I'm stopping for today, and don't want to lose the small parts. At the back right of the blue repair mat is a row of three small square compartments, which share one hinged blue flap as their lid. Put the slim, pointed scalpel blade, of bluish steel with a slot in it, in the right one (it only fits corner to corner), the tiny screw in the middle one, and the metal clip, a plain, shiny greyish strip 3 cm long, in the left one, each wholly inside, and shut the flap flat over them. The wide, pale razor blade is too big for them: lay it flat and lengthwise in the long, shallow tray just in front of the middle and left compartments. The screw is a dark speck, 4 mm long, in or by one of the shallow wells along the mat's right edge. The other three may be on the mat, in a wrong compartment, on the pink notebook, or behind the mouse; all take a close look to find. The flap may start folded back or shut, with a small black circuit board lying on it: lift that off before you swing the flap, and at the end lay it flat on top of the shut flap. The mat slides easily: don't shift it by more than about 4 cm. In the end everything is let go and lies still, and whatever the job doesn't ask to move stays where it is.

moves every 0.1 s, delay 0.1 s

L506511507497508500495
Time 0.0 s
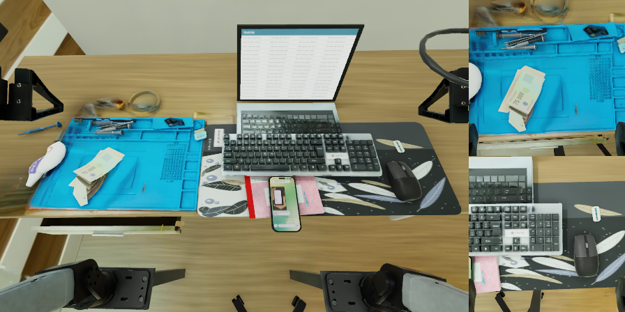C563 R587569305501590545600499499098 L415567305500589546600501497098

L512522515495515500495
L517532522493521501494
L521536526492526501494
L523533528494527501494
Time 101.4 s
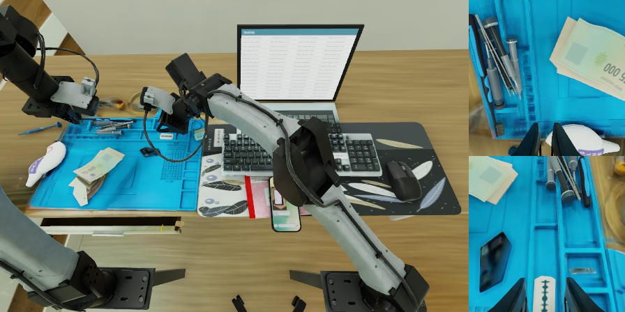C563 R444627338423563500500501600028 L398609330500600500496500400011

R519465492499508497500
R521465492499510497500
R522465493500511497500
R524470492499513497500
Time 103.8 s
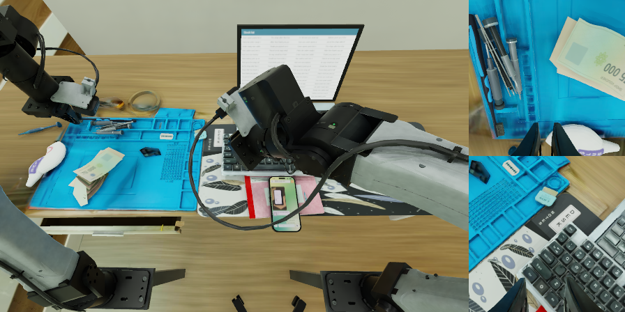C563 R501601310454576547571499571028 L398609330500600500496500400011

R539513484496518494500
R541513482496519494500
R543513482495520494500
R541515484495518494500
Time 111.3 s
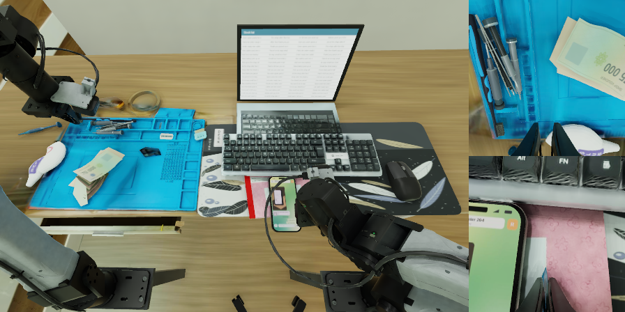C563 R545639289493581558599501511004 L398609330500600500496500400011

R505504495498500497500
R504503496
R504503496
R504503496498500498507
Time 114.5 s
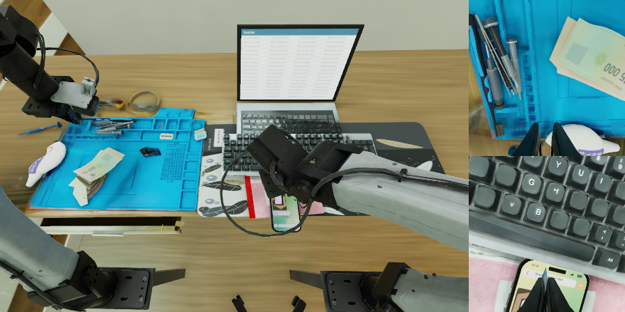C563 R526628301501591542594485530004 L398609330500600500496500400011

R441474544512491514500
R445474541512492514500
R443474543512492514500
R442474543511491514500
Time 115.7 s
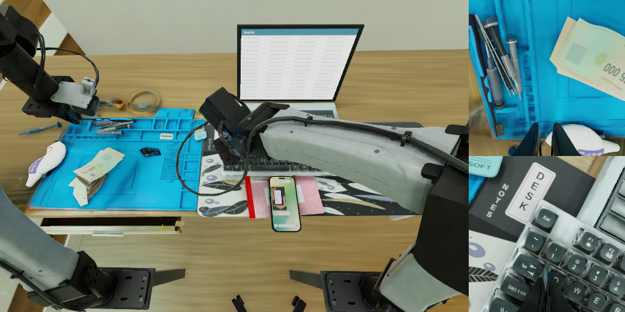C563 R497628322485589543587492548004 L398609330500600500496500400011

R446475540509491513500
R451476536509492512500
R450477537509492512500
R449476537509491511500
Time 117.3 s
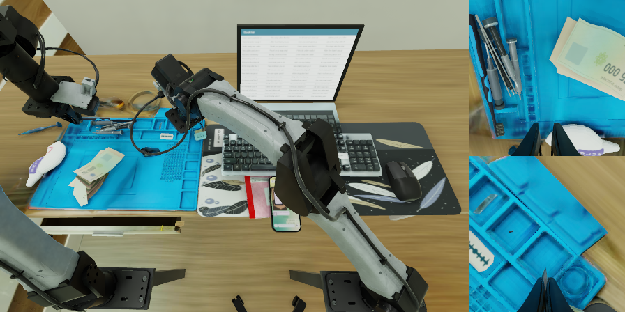C563 R462632345468587537573498568004 L398609330500600500496500400011

R483491515507499509500
R482487517508499510500
R481486519509499511500
R481489519508499510500
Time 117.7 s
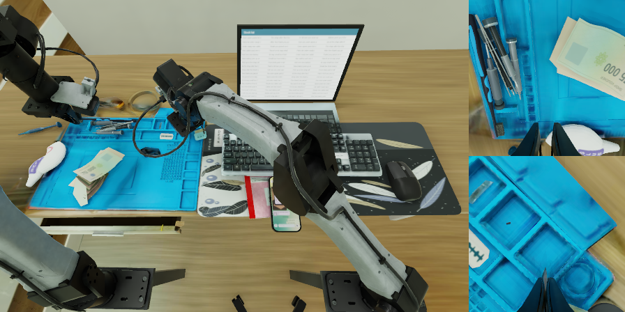C563 R462635344469588536573498569004 L398609330500600500496500400011

R481490518508499510500
R481489519509499511500
R480489519509499511500
R481487519509499511500
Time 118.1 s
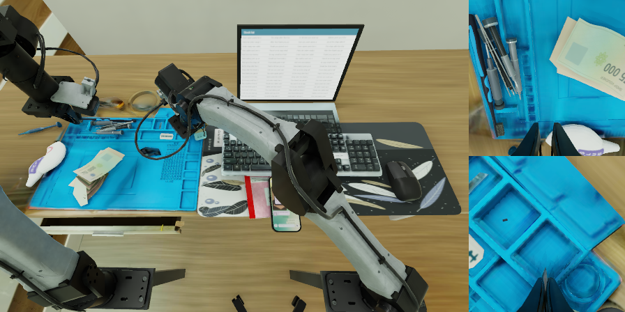C563 R463638344469588535572498569004 L398609330500600500496500400011

R480481520509500511500
R480481520509500511500
R480481520509500511500
R480481520509500511500
R480481520509499511500
R481481519509500511500
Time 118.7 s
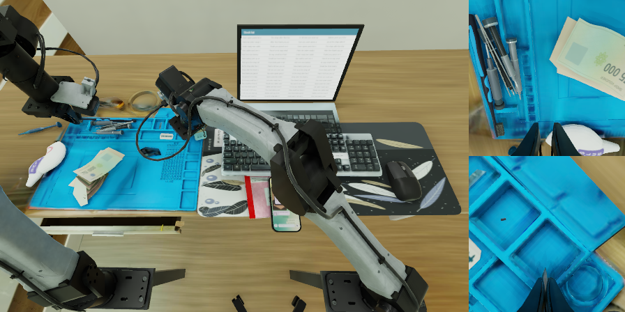C563 R462638344469588536572498569004 L398609330500600500496500400011

R484482516508500510500
R488485513506500507500
R492489509504500505500
R496492506503500503500
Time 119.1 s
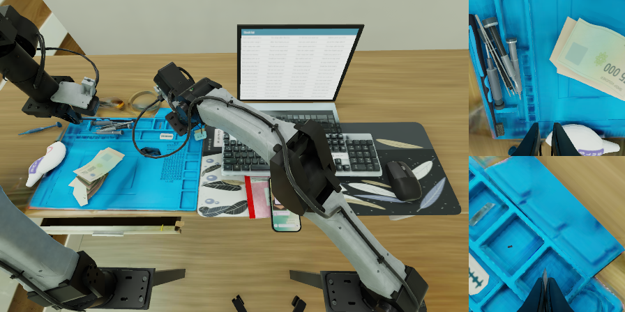C563 R458634348462583541572499569004 L398609330500600500496500400011

R499499502
R501502499
R502503497
R503503497
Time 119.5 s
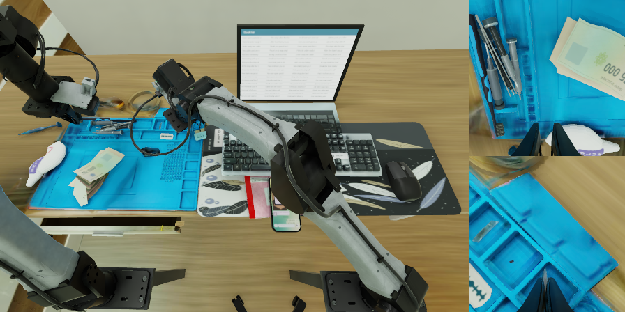C563 R457634349460581542572500569004 L398609330500600500496500400011

R502501497
R501498499
R500494500
R499492500
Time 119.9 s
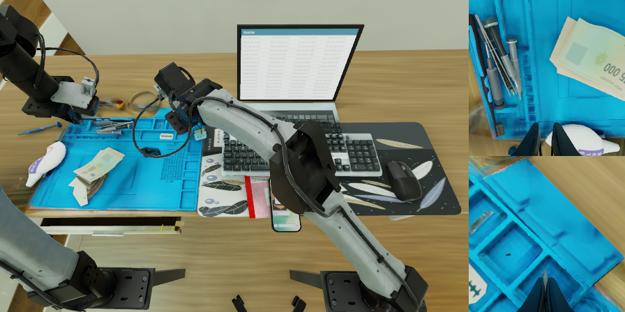C563 R458636348462583541572499569004 L398609330500600500496500400011

R499493500
R499493500
R499493500
R499493500
R499493501
R500493501
R499493501
R499496502
R499499503
R499502503
R499506503
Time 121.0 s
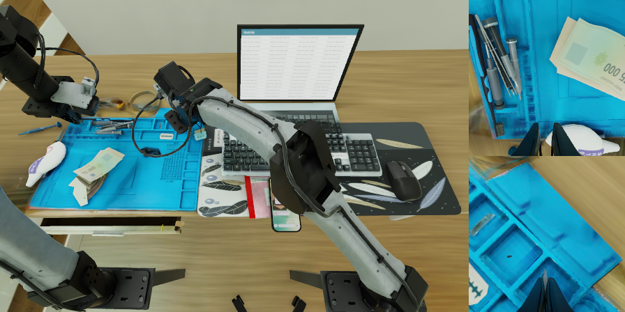C563 R458635349461582541572499569004 L398609330500600500496500400011

R499507503
R500507503
R500509502
R500510502
R500510502
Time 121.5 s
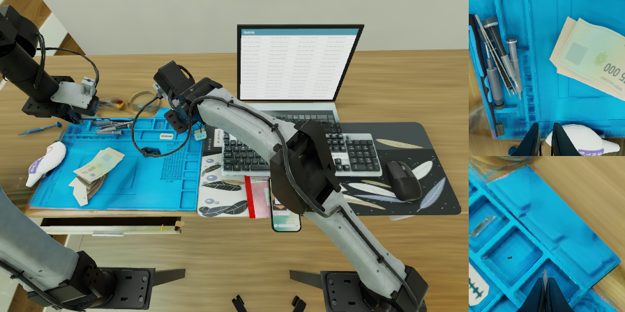C563 R457635349461582542572499569004 L398609330500600500496500400011

R501511502
R501514501
R501516501
R501518501
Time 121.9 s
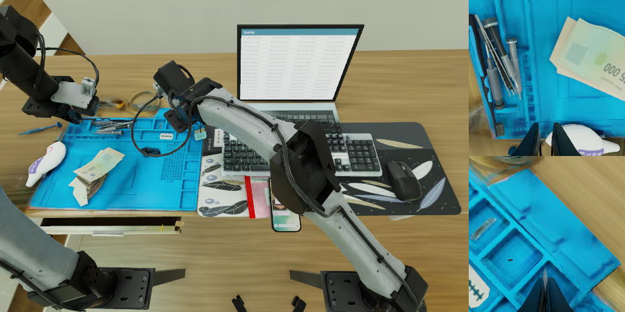C563 R457635349460582542572499569004 L398609330500600500496500400011

R502518501
R501517501
R502517501
R502515501
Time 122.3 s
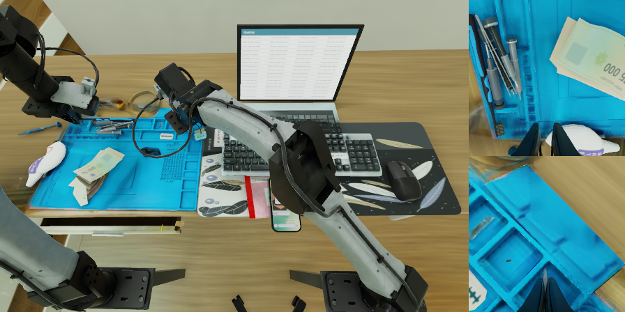C563 R457636349460581542572499569004 L398609330500600500496500400011

R502515500
R502516500
R502514500
R501510501
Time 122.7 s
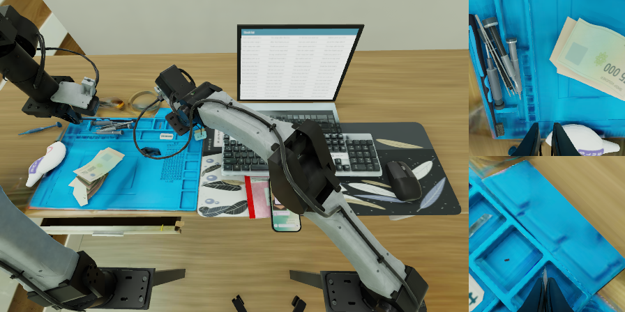C563 R457637349460582542572499569004 L398609330500600500496500400011

R501509501
R502510500
R502510500
R501510499
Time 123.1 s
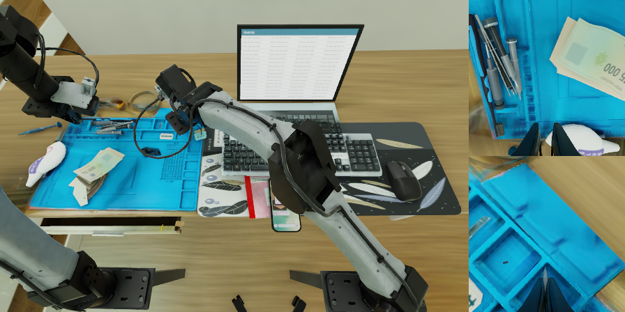C563 R457637350460581543572499569004 L398609330500600500496500400011

R501509498
R501508498
R501506499
R500503499
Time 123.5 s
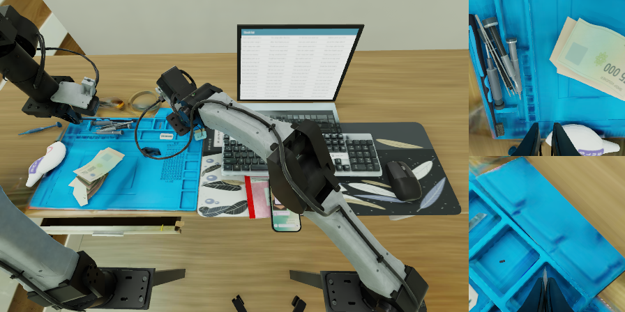C563 R457639350461582542572499569004 L398609330500600500496500400011

R500502499
hold
hold
hold
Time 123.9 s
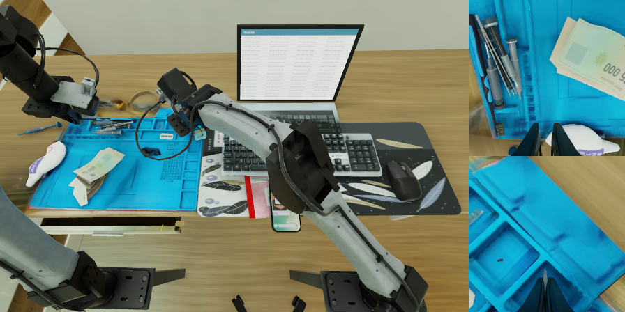C563 R457640349461582542572499569004 L398609330500600500496500400011

R500499499500500501514 L500500500500500500495
R500499499500500501508 L500500500500500500495
L500500500500500500495
R499496500
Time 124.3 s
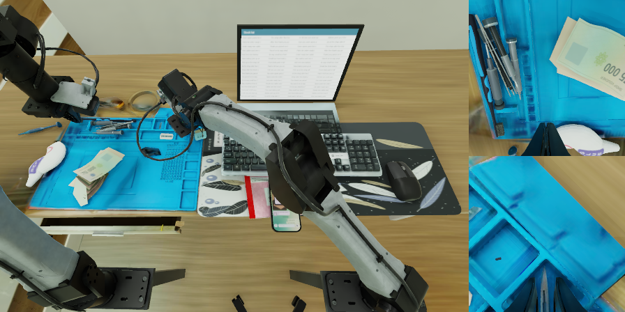C563 R458641349461582541572500569013 L398609330500600500496500400001

R500495500
R500495501
R500496501
R500496501
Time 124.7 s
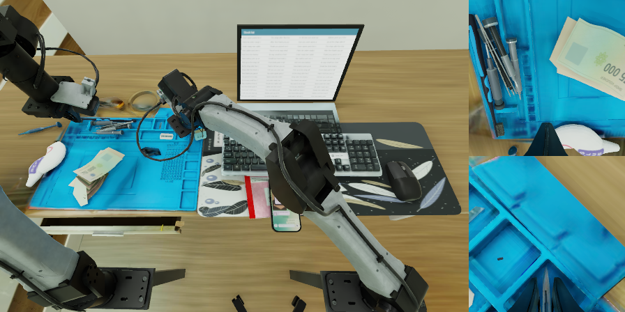C563 R457641349461582541572500569012 L398609330500600500496500400000

R500496501
R500487500
R500479501
R500470500
R500462500
R504457498
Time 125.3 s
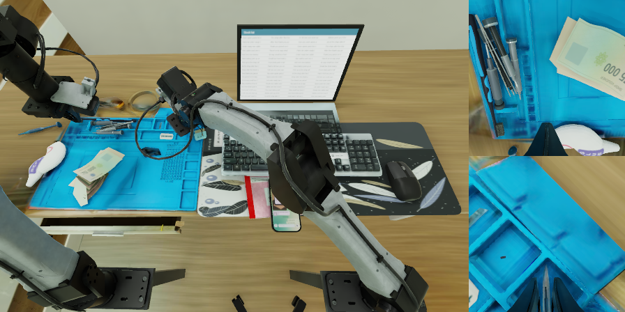C563 R457638349461582541572500569012 L398609330500600500496500400000

R511457493
R519456487
R523447486499500499500
R518450491
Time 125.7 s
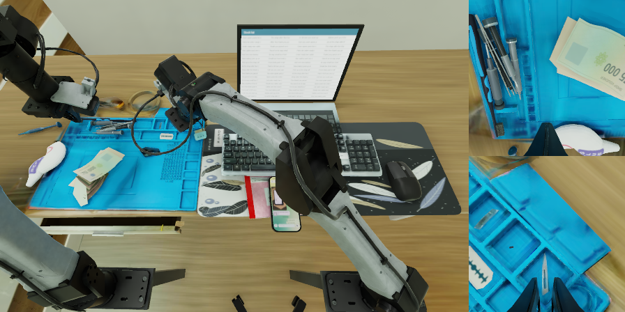C563 R460630347462583540572500569012 L398609330500600500496500400000

R518450491501500501500 L511504509501500500500
R522458486499500499500 L522509518502500500500
R521469485498499497500 L522509519
R523468484498499498500 L528513526503500500500
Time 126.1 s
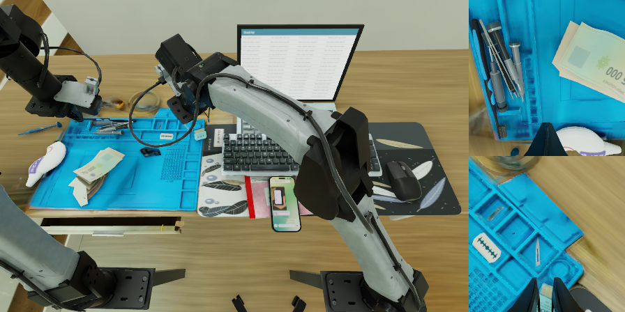C563 R466618344462583541573500568012 L401609331500600500495500400000

R525468483 L528515529504499500500
R523474484498499498500 L523512527505498500500
R523474484 L526512529505498500500
R524477483499499500500 L528512531505498500500
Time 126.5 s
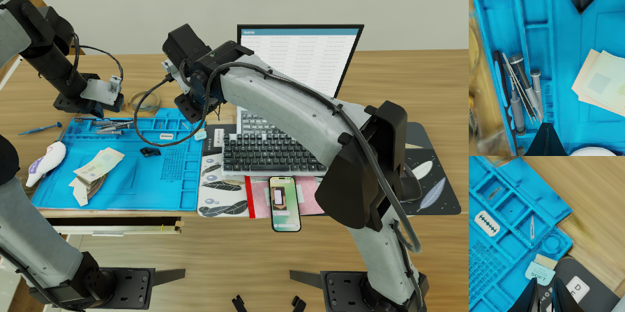C563 R473612340465585539573499568012 L410613337500600502493502400000

R522483484 L524511528505498499500
R521480486500499501500 L527513528505498499500
R523479485501499501500 L528514529505498499500
R520482486 L524511527505498499500
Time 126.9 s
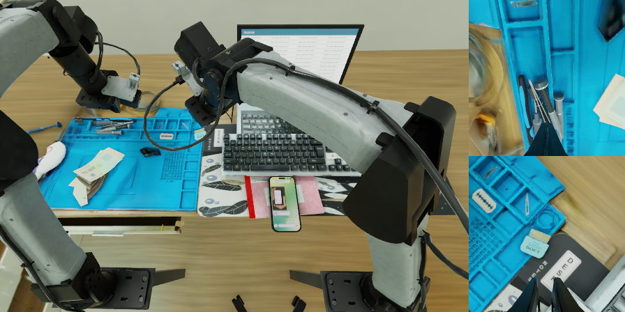C563 R482611334468588536574500568012 L418617345500600505493505400000

R522479486501498501500 L528513530505499499500
R524479486 L531513530504499499500
R521483487501498501500 L526511527504498499500
R524482485501498501500 L528513527504498499500
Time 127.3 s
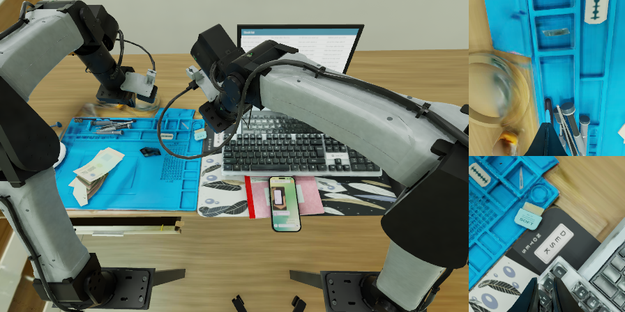C563 R490609329469589534574499568012 L426619352500600508492508401000

R525481483500498501500 L529515526504498499500
R523485483 L524512525504498499500
R526483482500499500500 L528514525504499500500
R529484479499498499500 L530515527504499500500
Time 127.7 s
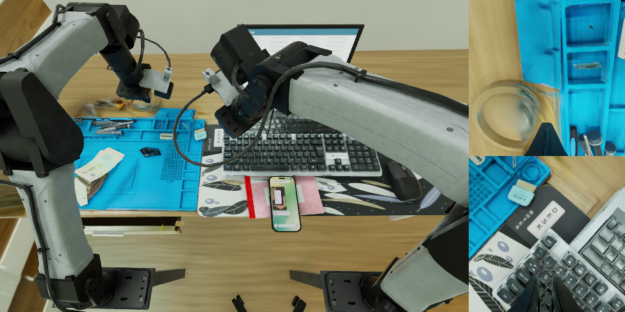C563 R499606324469589534574499568012 L435623359501599511491511401000

R526488480 L525513524504498500500
R528487480498498499500 L521517520
R527489480 L515518514
R528491478497498498500 L513517515
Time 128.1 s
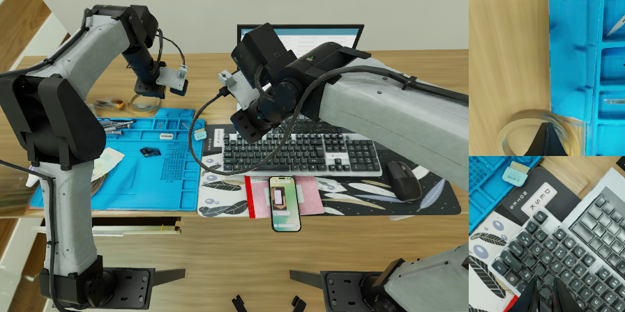C563 R507604320470589533574499568012 L442626365502599515490515402000

R519491484498498499500 L508514510
R514491486 L506513505
R513494487498498499500 L503512501
R515495486497498499500 L502512502
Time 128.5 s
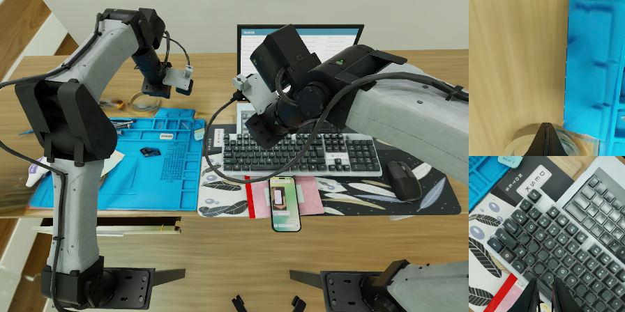C563 R513603316471590532574499568012 L444629368502599515492515402000

R513492488 L501514501
R512493489 L502512503
R510493489498498499500 L502512503
R509494489 L502510504
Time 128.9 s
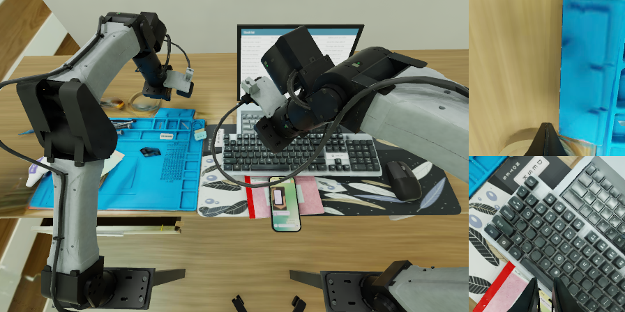C563 R517602313472591531573499568012 L444631367502599514492514401000

R509494489 L502510504
R509494490 L502508504
R507494492 L502508503
R504494494 L502508503
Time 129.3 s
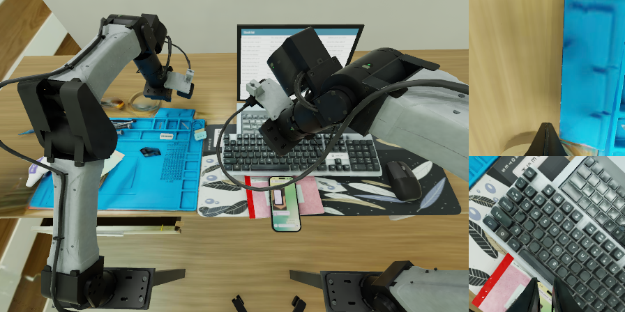C563 R519602312472591531573499568012 L444632367502599513492513401000

R503495494 L502505504
R502496494 L502504504
R502496495 L502504504
R501496497 L502504503
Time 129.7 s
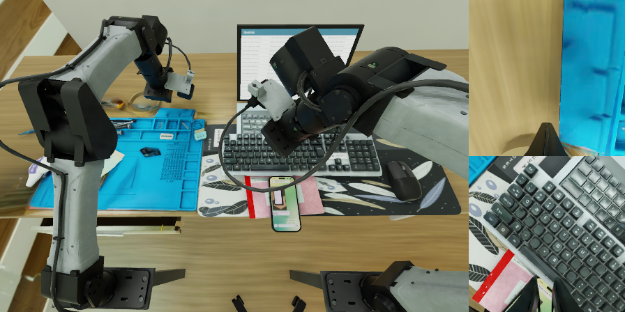C563 R520601311472591530573500569012 L444633368501599514492514401000

R500497499 L501504501
R500498501 L500504500
R499498501 L500504499
R499498502 L500503500
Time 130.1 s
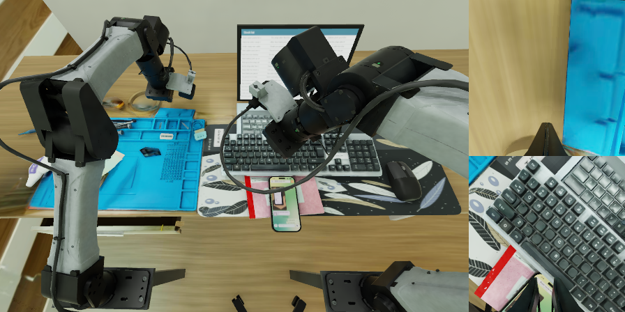C563 R520601310472592529572500569012 L445633368501599515493515401000

R499498502 L500503499
R499498502 L500503499
R499498502 L500502499
R499498502
R499498502
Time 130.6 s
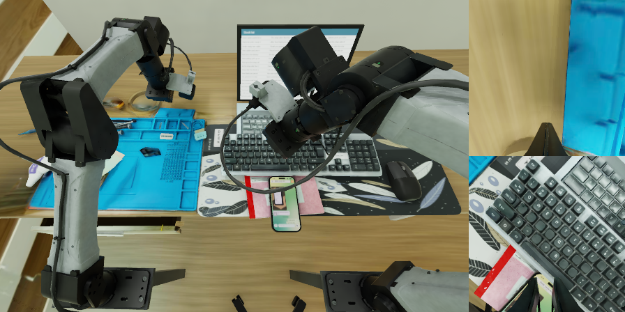C563 R520601310472592529572500569012 L444634368501599515493515401000

R499498502
R499498501
hold
hold
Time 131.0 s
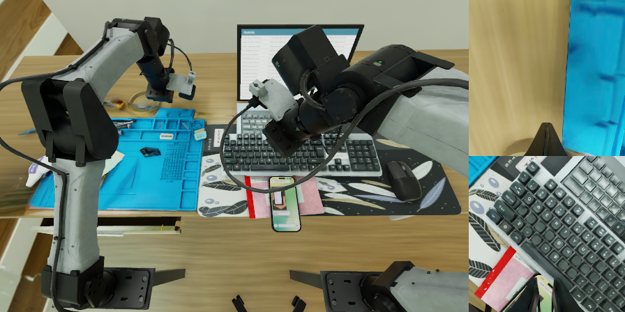C563 R520601310472591529572500569012 L444634368500599515493515401000

hold
L500506501
L501512502
L501517502
L501519501
L501516501
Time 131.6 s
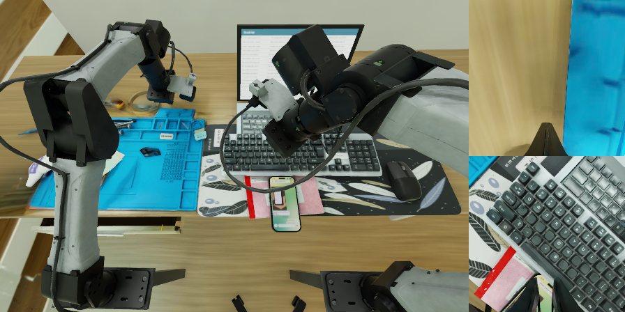C563 R520601310472591529572500569012 L444637368500599514493514401000

L501511502502501499500
L501508503
L501504502
L500500500500500500505
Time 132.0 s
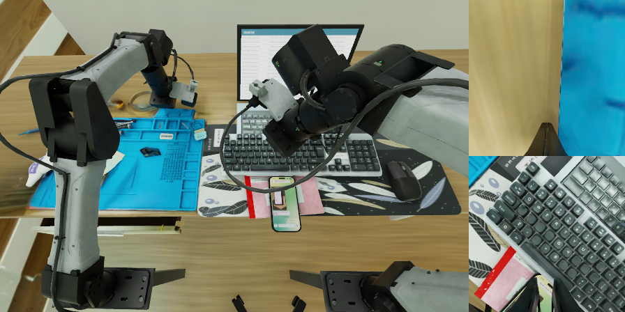C563 R520601310472591529572500569012 L444641367500599513493513401000

L500500500500500500505
L500500500500500500505
L500500500500500500505
L501500497499500500505
L501500494498500500505
L501500492498501500505
L502500492498501500505
L502500493498501500505
L502500493498501500505
L502500493498501500505
